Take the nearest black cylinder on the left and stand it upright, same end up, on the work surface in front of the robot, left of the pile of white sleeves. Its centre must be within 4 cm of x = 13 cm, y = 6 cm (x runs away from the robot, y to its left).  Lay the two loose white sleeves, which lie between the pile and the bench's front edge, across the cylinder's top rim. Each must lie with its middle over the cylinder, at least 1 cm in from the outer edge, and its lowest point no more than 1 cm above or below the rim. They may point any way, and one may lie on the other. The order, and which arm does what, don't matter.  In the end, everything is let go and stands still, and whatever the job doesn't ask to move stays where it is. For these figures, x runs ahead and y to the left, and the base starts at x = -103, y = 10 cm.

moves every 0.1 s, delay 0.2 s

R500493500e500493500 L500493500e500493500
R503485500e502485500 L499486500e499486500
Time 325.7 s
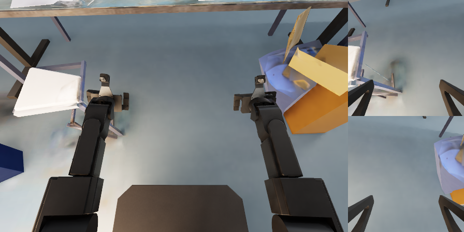C560 R577633351511554584599485497099e580609233 L437630354490552585599517501099e431609236

R503478500e502479500 L499479500e499479500
R502473500e501473500 L499473500e499473500
R502468500e502468500 L500469500e500469500
R502465500e502465500 L500465500e500465500
R502460501e501461500 L500462500e500461500
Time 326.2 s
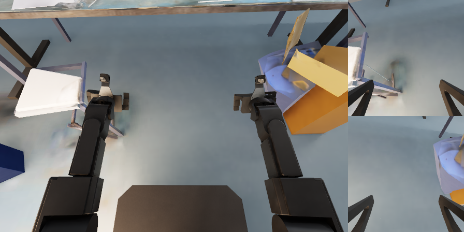C560 R577633351511554584599485497099e580609233 L437630354490552585599517501099e431609236

R500457501e500457500 L500457501e500457500
R500457501e499454500 L499455501e500453500
R501457501e499450500 L499455502e501450500
R502456502e499446500 L500455502e502446500
R502456502e498442499 L502455502e504442500
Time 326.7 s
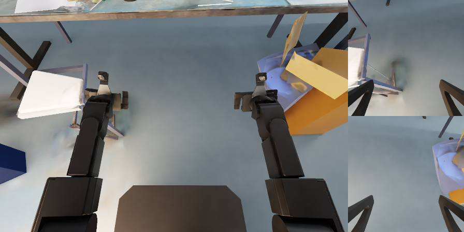C560 R577629350511555583599485496099e580609233 L437628353490553584599517501099e430609236

R503456501e497438499 L501454503e504438500
R502456502e495435498 L501454503e505435500
R502462502e494438498 L501460504e506438499
R501469503e493442498 L501467503e508442498
R501468502e492438498 L501466503e509438498
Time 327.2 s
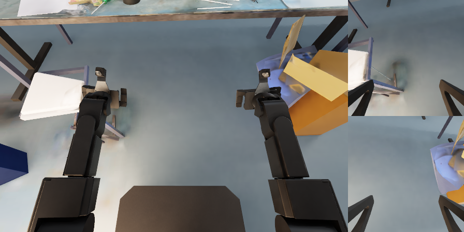C560 R577625350511555583599485496099e582608233 L437623353490553584599517502099e429608236

R501471502e492441498 L500470502e509441498
R501467502e492437498 L500466502e509437498
R502470502e492440498 L500469502e509440498
R501466502e492436498 L500465503e509436498
R502469502e492439498 L500468502e509439498
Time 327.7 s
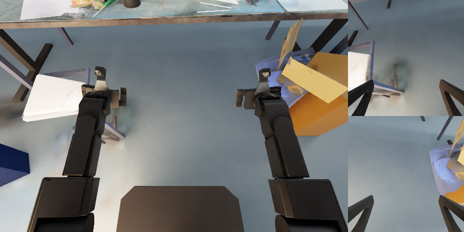C560 R577625350511554583599485496099e582608233 L437623353490553584599517501099e429608236

R501471503e492442498 L500471503e509442498
R502468502e492438498 L500467502e509438498
R502471502e492441498 L500470501e509441498
R502467502e492437498 L500466502e509437498
R502470502e492440498 L500470502e509440498
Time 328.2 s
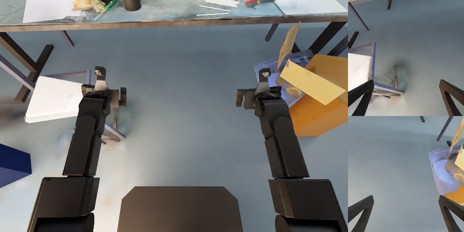C560 R577625350511554583599485496099e582608233 L437623353490553584599517501099e429608236

R502466502e492436498 L500465502e509436498
R502469502e492439498 L500468502e509439498
R501471502e492442498 L501471503e509442498
R501468502e492438498 L500467502e509438498
R502471502e492441498 L500470502e509441498
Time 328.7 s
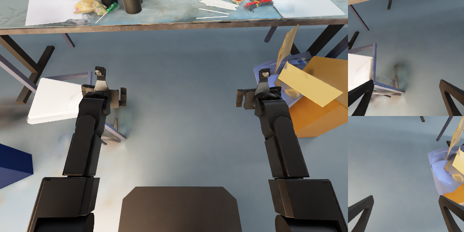C560 R577625350511554583599485496099e582608233 L437623353490553584599517501099e429608236

R502467502e492437498 L500466502e509437498
R502470502e492440498 L500470502e509440498
R502466502e492436498 L500465502e509436498
R502469502e492439498 L500468502e509439498
R502471502e492442498 L501471503e509442498
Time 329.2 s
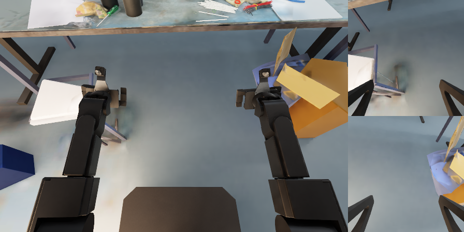C560 R577625350511555583599485496099e582608233 L437623353490553584599517501099e429608236

R502468502e492438498 L500467502e509438498
R502471502e492441498 L500471502e509441498
R502467502e492437498 L500466502e509437498
R502470502e492440498 L500470502e509440498
R501469502e492439498 L500469502e509440498
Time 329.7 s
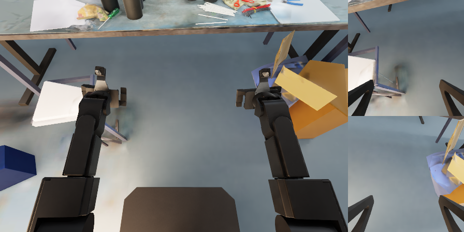C560 R577625350511554583599485496099e582608233 L437623353490553584599517501099e429608236

R502472502e492442498 L500472502e509443498
R501475502e492445498 L500475502e509446498
R502479502e492448498 L500478501e509449498
R502482501e493451498 L499481501e508451498
R503482500e494454498 L499484500e507454498
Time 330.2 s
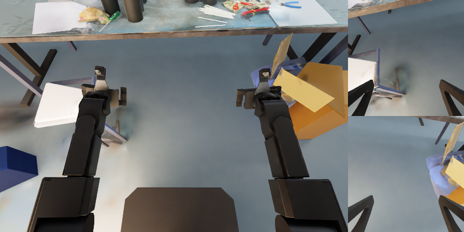C560 R577625350511553584599485496099e582608233 L437622353490551585599517501099e429608236

R502482500e494457498 L500485500e507457498
R503482500e495460499 L501485499e507460498
R503483500e495462499 L501486499e507463498
R502482500e495465499 L501485499e506466499
R501483500e495468499 L500486499e505468499
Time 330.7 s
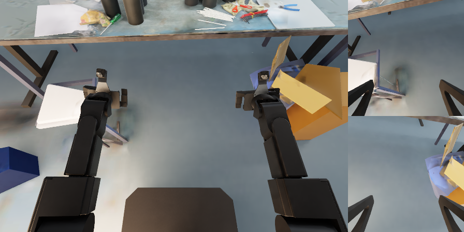C560 R578628351511553584599484496099e582608233 L437625354491551586599517501099e429608236

R501483500e496471500 L500485499e504471499
R502483500e497474500 L500485499e504474499
R502483499e499476500 L499485499e503477499
R501483499e499479500 L499485499e502480499
R501484500e499482500 L498486499e501482499
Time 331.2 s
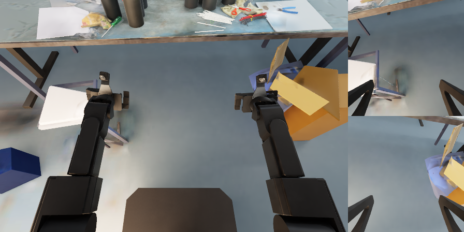C560 R578631351511553584599484496099e581609233 L438629354491551586599517500099e430609236

R500487500e500485500 L498489499e501485499
R501490500e500488500 L498492499e501488499
R500493500 L498495499
R500496500 L498498499
hold
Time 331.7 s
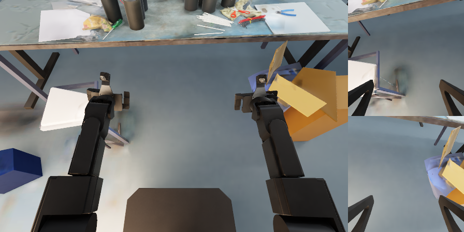C560 R578632351511553584599484496099e581609233 L438629354491551585599517500099e430609236

hold
hold
hold
hold
hold
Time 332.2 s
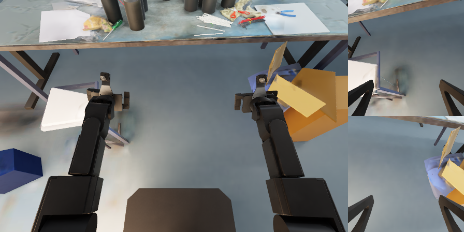C560 R578632351511553584599484496099e581609233 L438629354491551585599517500099e430609236

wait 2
R498497498498498499500 L499497498
R495495496495496499500 L499496497
R490485492492492497489 L498491494500501499500
R485475490490489496489 L498487490
R483466488487485494481 L497478487501503498500
R481463486484482493488 L496474486502504498500
R478455490486481493481 L490467484502503499500
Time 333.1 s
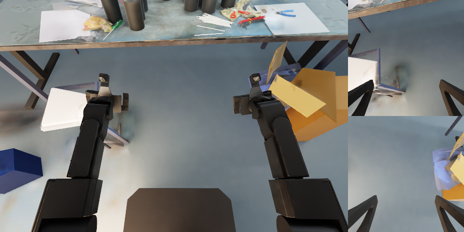C560 R572632345504570572598483511084e583608235 L438629351492555583599515499099e430609234

R479454491486482493488 L491466482501503498500
R478459488485482493481 L493462481502504498500
R478462488484481493488 L493462480502505498500
R478463487484481494481e592405574 L492461479502505499500
R493465485484479485488 L493462479502504499500
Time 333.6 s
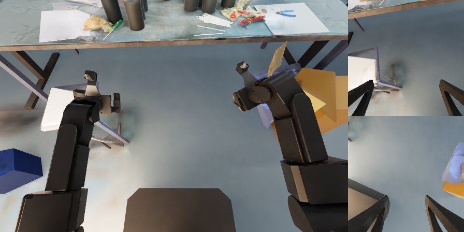C560 R558618335489591540587489548053e594599248 L435619343499557582599510494099e424607228

R490469482483478488481e549389573 L494461479502504498500
R482475480483476491488e520408561 L495462478502505498500
R489483487491475494491 L493462478502505499500
R494492492496476499500 L494463478502505499500
R501506494497478503500 L495464479502505499500
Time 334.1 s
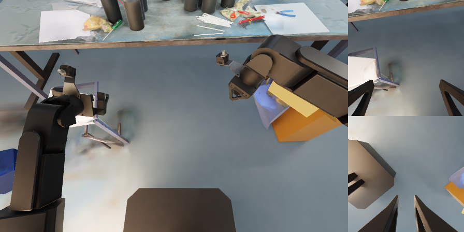C560 R547603328490599509562499579023e619559279 L431605333507558581599504488099e417604221

R503510500500477505500e507474505 L496465479501505499500
R507509504502478507500e508471505 L496468481501504500500
R511506506503478505500 L497470483502504500500
R508508504502482505500 L500475485502504500500
R506509503501484504500 L499479487501503501500
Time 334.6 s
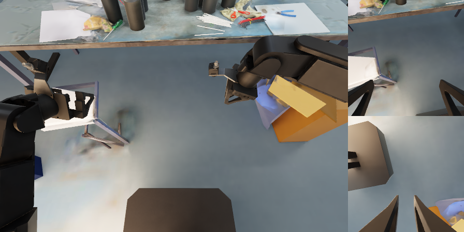C560 R542605325477597502518503598022e619549284 L428593324515559580598500482099e410600216

R504504504501489503500 L502484491
R505502506501494502500 L502486494
R502499504501497501500 L503491495
R501498504 L503492496
R500496503 L504494497
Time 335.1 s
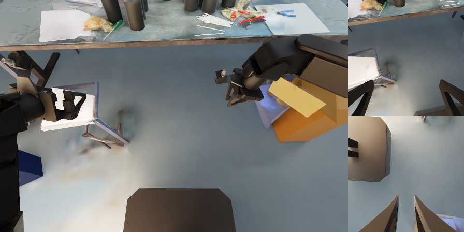C560 R545609325470595497495501600022e620548284 L427588320516559579598499481099e407598214

R500496503 L504493497
R500496503 L504493497
R500497503 L504493497
R500497502 L504493497
R500497502 L504493497
R501498502 L502495498
R500498501 L502497499
R500498502
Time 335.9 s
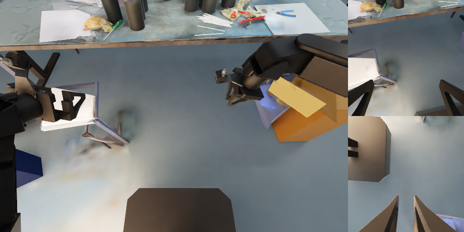C560 R545609325470595497495501600022e620548284 L427586319517558580598500480099e406597214

R500498501
R500498501
R500498501
R500498501
R500498501
R500498501
R500498501 B505499500
B510499500
B515498500
B519498500
B521497500
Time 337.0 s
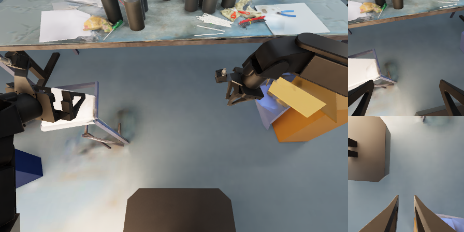C560 R545609326470596498495501600022e620548285 L428586319517558580598500479099e406597214

B521497500
B521497500
B521497500
B521498500
B521498500
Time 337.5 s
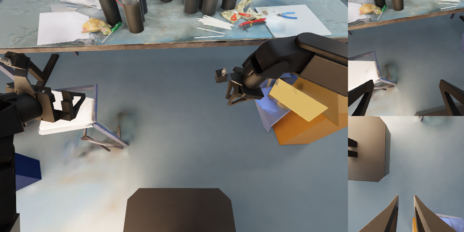C560 R545609326470596498495501600022e620548285 L428586319517558580598500479099e406597214

B521498500
B521497500
B521497500
B521497500
B521497500
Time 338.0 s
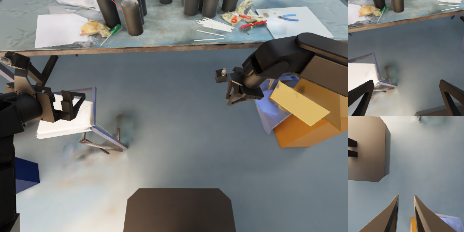C560 R545609326470596498495501600022e620548285 L428586319517558580598500479099e406597214

B521497500
B521497500
B521497500
B521498500
B521498500
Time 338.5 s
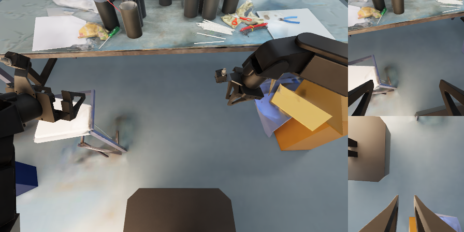C560 R545609326471596498495501600022e620548285 L428586319517558580598500479099e406597214

B521498500
B520497500
B520497500
B520497500
B521497500
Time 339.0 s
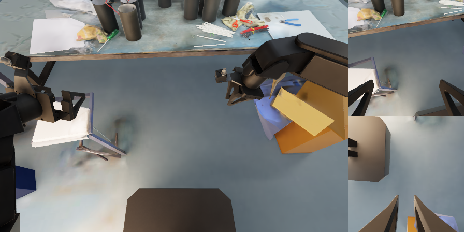C560 R545609326471596498495501600022e620548285 L428586319517558580598500479099e406597214

B521497500
B521497500
B521497500
B521498500
B521498500
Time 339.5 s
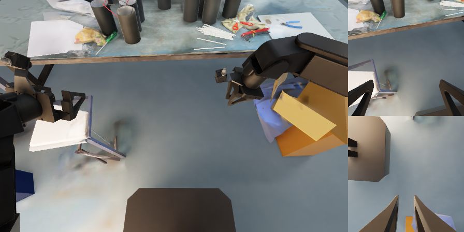C560 R545609326471596498495501600022e620548285 L428586319517558580598500479099e406597214

B521498500
B521497500
B521497500
B521497500
B521497500
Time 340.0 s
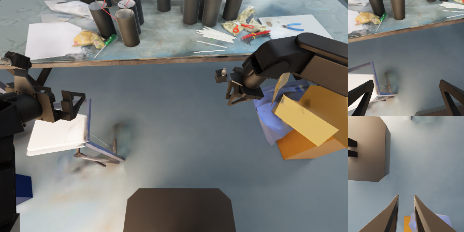C560 R545609326471596498495501600022e620548285 L428586319517558580598500479099e406597214

B521497500
B521497500
B521498500
B521498500
B520498500
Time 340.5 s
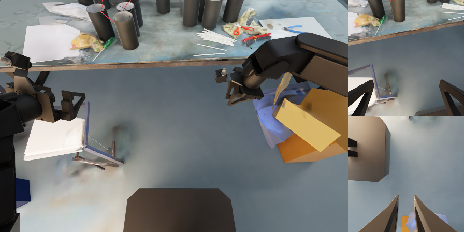C560 R545609326471596498495501600022e620548285 L428586319517558580598500479099e406597214

B520497500
B520497500
B521497500
B521497500
B521497500
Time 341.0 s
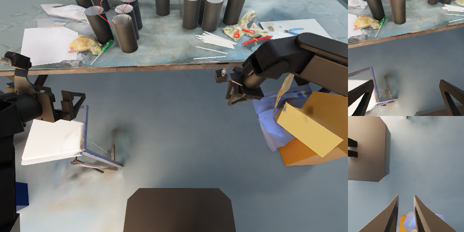C560 R545609326471596498495501600022e620548285 L428586319517558580598500479099e406597214

B521497500
B521497500
B521498500
B521498500
B521498500
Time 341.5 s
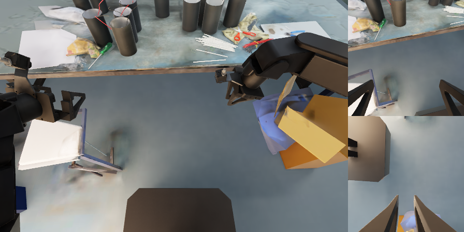C560 R545609326471596498495501600022e620548285 L428586319517558580598500479099e406597214

B521497500
B521497500
B521497500
B521497500
B521497500
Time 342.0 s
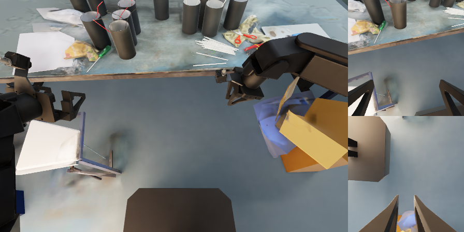C560 R545609326471596498495501600022e620548285 L428586319517558580598500479099e406597214

B521497500
B521497500
B521498500
B520498500
B520498500
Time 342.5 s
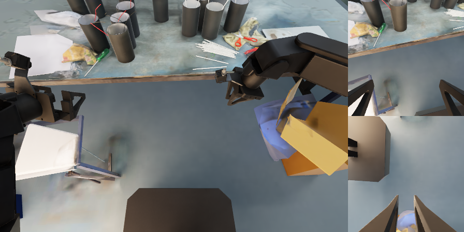C560 R545609326471596498495501600022e620548285 L428586319517558580598500479099e406597214

B520497500
B521497500
B521497500
B521497500
B521497500
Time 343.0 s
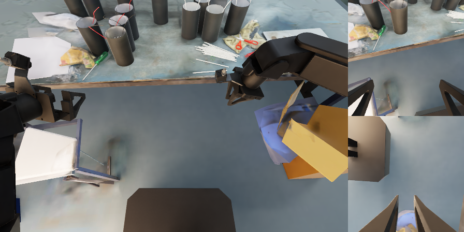C560 R545609326471596498495501600022e620548285 L428586319517558580598500479099e406597214

B521497500
B521497500
B521498500
B521498499
B521498500
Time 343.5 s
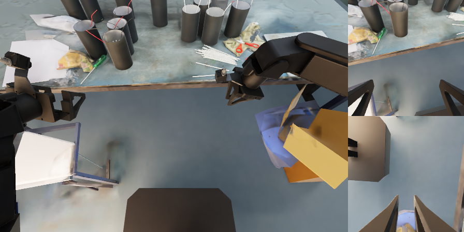C560 R545609326471596498495501600022e620548285 L428586319517558580598500479099e406597214

B521497500
B521497500
B521497500
B521497500
B521497500
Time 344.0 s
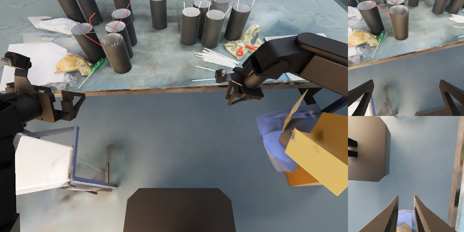C560 R545609326471596498495501600022e620548285 L428586319517558580598500479099e406597214

B520497500
B520497500
B520498500
B521498500
B521498500
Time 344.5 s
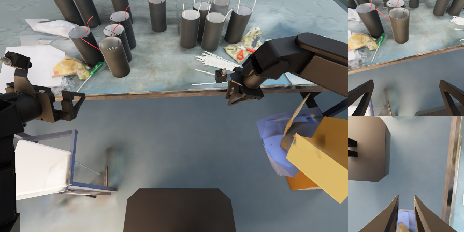C560 R545609326471596498495501600022e620548285 L428586319517558580598500479099e406597214

B521497500
B521497500
B521497500
B521497500
B521497500
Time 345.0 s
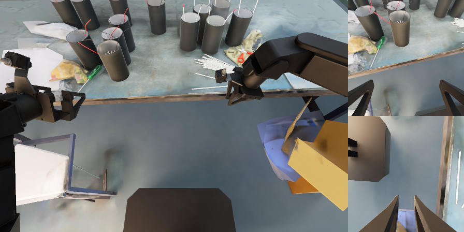C560 R545609326471596498495501600022e620548285 L428586319517558580598500479099e406597214

B521497500
B521497500
B521498500
B521498500
B521498500
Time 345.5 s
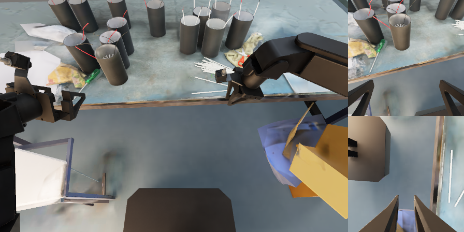C560 R545609326471596498495501600022e620548285 L428586319517558580598500479099e406597214

B521497500
B521497500
B521497500
B521497500
B521497500
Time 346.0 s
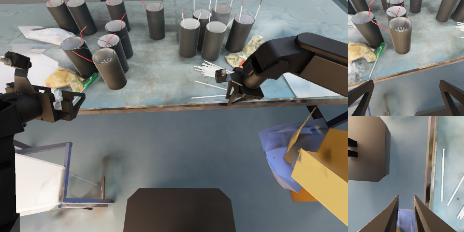C560 R545609326471596498495501600022e620548285 L428586319517558580598500479099e406597214

B520497500
B520497500
B520497500
B521498499
B521498500
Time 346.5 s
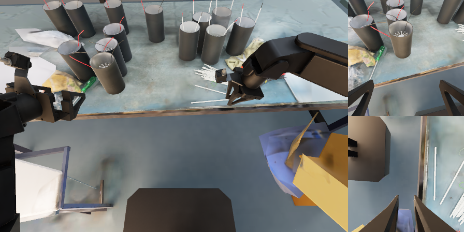C560 R545609326471596498495501600022e620548285 L428586319517558580598500479099e406597214

B521498500
B521497500
B521497500
B521497500
B521497500
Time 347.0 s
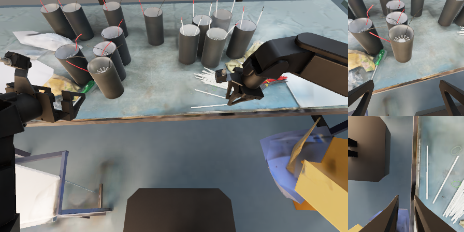C560 R545609326471596498495501600022e620548285 L428586319517558580598500479099e406597214

B521497500
B521497500
B521498500
B521498500
B521498500
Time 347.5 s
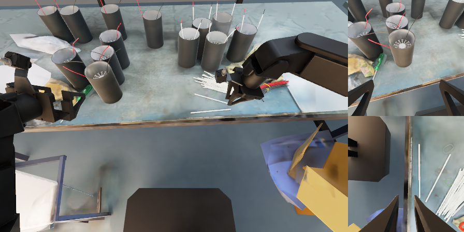C560 R545609326471596498495501600022e620548285 L428586319517558580598500479099e406597214

B521497500
B521497500
B521497500
B516498500
B511498500
